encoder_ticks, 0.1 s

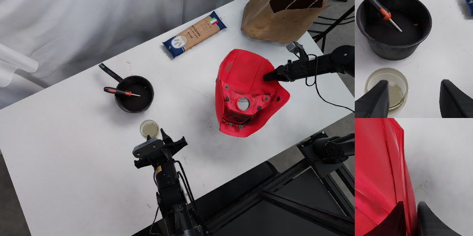R joints -10 89 -49 56 51 -27, 331 -217 158, 37 59 -72, -18 -72 -67, 7. L joints -13 67 -38 -1 15 -10, 329 236 220, 77 -16 -62, -7 -98 16, 39. Camera 233 214 896, 17 -9 -98, -49 -87 0
1929,3065,1494,2686,2627,1737,7,1896,2809,1611,2031,2221,1932,39

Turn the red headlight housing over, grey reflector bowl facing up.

1895,3024,1548,2791,2654,1716,0,1835,2785,1582,1996,2252,1879,40
